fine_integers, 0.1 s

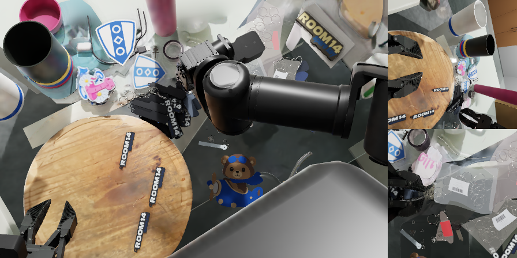R 372 -135 14, 0 1 -100, -100 2 0, 12. L 294 241 119, 61 -41 -67, -56 -83 0, 32. Camera 158 5 972, 16 -9 -98, -49 -87 0
37190,-13476,1425,-21966,22400,47,1225,29431,24083,11870,25582,-7743,11299,3232

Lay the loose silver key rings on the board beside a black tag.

36996,-13641,1226,-22089,22361,20,1140,30239,26502,12460,25654,-7552,11462,3395
